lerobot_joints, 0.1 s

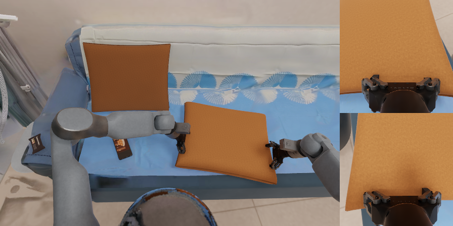R joints 21 5 -75 81 18 4 -58, 439 -511 65, 25 24 -94, 96 -16 21, 96. L joints 145 74 -89 -86 -60 24 27, 504 -118 86, 11 -45 -88, -95 20 -22, 96. Camera 2 4 1020, 61 -2 -79, -1 -100 2
{"right_j1.pos": 20.6, "right_j2.pos": 5.0, "right_j3.pos": -74.8, "right_j4.pos": 81.4, "right_j5.pos": 18.1, "right_j6.pos": 4.2, "right_j7.pos": -57.6, "right_grip.pos": 94, "left_j1.pos": 145.1, "left_j2.pos": 73.9, "left_j3.pos": -89.0, "left_j4.pos": -86.3, "left_j5.pos": -59.7, "left_j6.pos": 23.9, "left_j7.pos": 27.3, "left_grip.pos": 94}

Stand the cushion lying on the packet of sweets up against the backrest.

{"right_j1.pos": 20.7, "right_j2.pos": 5.4, "right_j3.pos": -74.7, "right_j4.pos": 84.3, "right_j5.pos": 18.1, "right_j6.pos": 1.5, "right_j7.pos": -56.9, "right_grip.pos": 93, "left_j1.pos": 146.0, "left_j2.pos": 76.3, "left_j3.pos": -89.9, "left_j4.pos": -85.0, "left_j5.pos": -60.4, "left_j6.pos": 25.2, "left_j7.pos": 26.4, "left_grip.pos": 93}
